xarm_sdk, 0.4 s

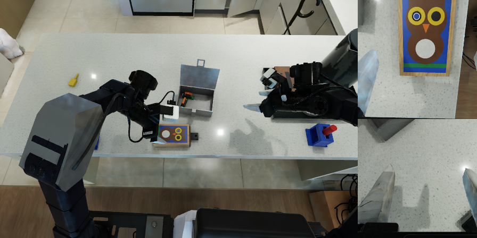R 424 -159 120, 41 55 -73, 73 -67 -10, 68. L 328 137 87, 2 -45 -89, -100 -3 0, 94. Camera 72 74 691, 43 2 -90, 4 -100 0
right.set_servo_cartesian([424.4, -158.7, 120.2, -172.5, -42.5, 42.4])
right.set_gripper_position(590)
left.set_servo_cartesian([327.6, 137.0, 87.1, -179.8, -26.6, -88.2])
left.set_gripper_position(818)

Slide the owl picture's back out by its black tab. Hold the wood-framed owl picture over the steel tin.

right.set_servo_cartesian([400.9, -119.1, 128.9, -172.6, -46.1, 54.0])
right.set_gripper_position(434)
left.set_servo_cartesian([324.9, 146.7, 94.5, -179.8, -37.8, -88.5])
left.set_gripper_position(821)
